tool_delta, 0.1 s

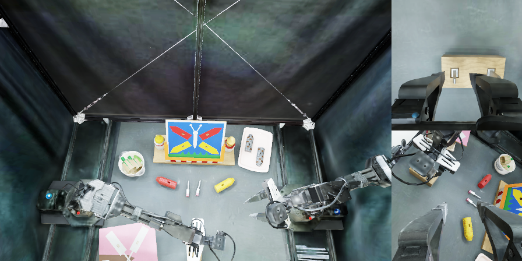R 203 906 150, -77 63 -10, -39 -34 85, 39. L 42 1163 63, 20 98 -4, -12 -1 -99, 33. Camera 1244, 2 90 43, 100 -3 0

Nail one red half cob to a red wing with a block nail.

R500500500500500500501 L495492510502499499499
